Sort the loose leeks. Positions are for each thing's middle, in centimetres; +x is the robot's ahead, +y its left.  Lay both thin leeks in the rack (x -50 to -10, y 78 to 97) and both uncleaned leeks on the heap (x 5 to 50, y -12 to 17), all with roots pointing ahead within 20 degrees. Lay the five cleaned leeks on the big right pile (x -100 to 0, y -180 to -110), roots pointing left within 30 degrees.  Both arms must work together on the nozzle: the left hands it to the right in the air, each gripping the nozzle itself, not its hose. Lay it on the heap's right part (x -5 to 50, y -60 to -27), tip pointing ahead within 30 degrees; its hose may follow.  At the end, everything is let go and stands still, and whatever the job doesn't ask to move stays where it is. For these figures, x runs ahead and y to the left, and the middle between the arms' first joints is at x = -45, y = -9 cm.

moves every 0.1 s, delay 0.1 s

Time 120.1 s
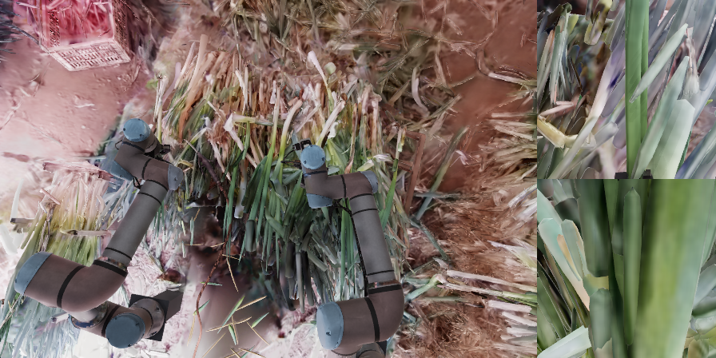C580 R537838318509599506404507526012 L383841332490600498401490486010

R500496500 L499498500
R500497500
R500497500
hold
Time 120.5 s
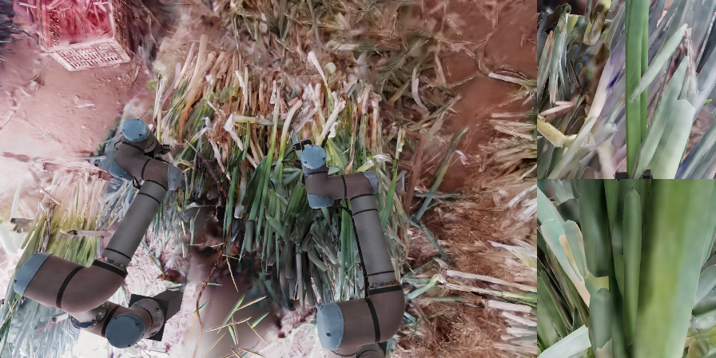C580 R538837318509599506404507526012 L383840332490600498401490486010

hold
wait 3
R506501499 L497500498
R511501497500499500490 L494500497
R528500493499498500490 L484500492499500499491
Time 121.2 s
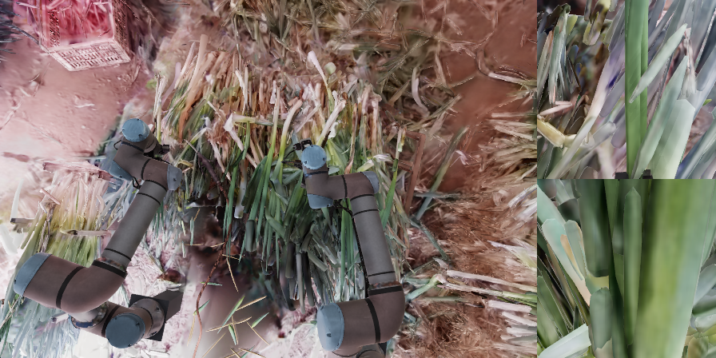C580 R538837318509599507404507526012 L383840331490600498401490486010

R543499490499496500490 L475500488499501498491
R565498484498494499490 L461500481498501497491
R583497480498493499490 L450500475498502496491
R598496476497492499490 L437500469497502495491
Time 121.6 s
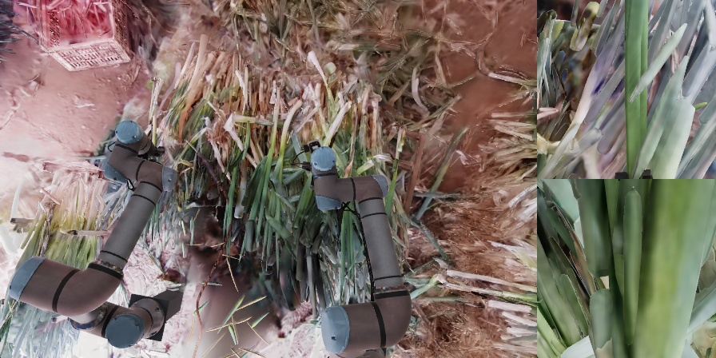C580 R547836316509599506403507523012 L377840329491600497401491486010

R608496474497491499490 L428500464497502494491
R613496472497490499490 L421500461497502493491
R616496471497490499490 L417500458497503493491
R617496470497490499490 L415500457497503492491
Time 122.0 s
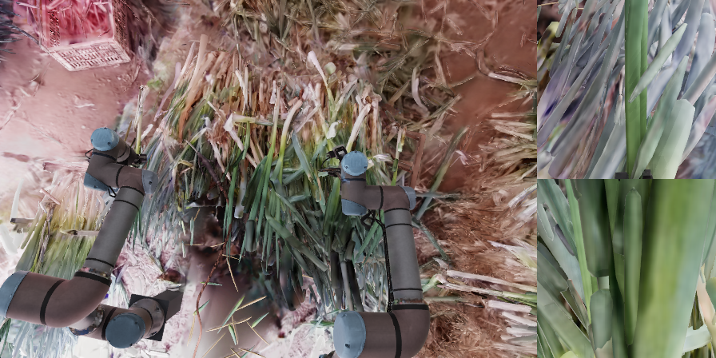C580 R573835311509599504402509516012 L361840320496600495401495488010

R617496469497489499490 L414500457497503492491
R617496466496488499490 L414500456497503492491
R617496464496488499490 L414500456496503492491
R616496461496487499490 L414500455496503493491
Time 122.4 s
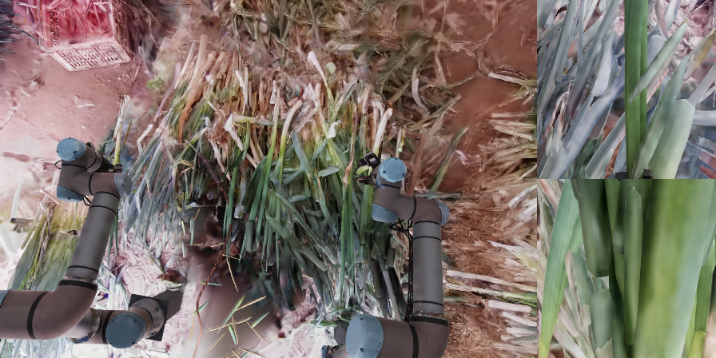C580 R601834304510600502401510507012 L340840310502600493400502491010

R615496458495486499490 L414500455496503493491
R614497454495484499490 L415500453496502493491
R612497451495483499490 L416500451496502493491
R611497448494482498490 L418500448497502493491
